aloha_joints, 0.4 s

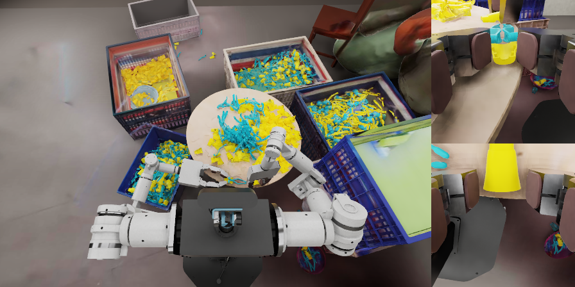R joints 143 -87 41 99 -129 126 56, 315 -207 11, 0 0 -100, 18 -98 0, 59. L joints -92 -89 103 -90 -81 86 86, 339 -24 19, -14 -97 -17, -99 14 0, 28. Camera -102 27 1354, 46 1 -89, 0 -100 -1
[-1.603, -1.562, 1.791, -1.572, -1.406, 1.506, 1.499, 0.27, 2.503, -1.512, 0.716, 1.726, -2.247, 2.194, 0.982, 0.58]

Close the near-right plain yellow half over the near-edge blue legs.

[-1.603, -1.562, 1.791, -1.572, -1.406, 1.506, 1.499, 0.27, 2.503, -1.512, 0.716, 1.726, -2.247, 2.194, 0.982, 0.39]
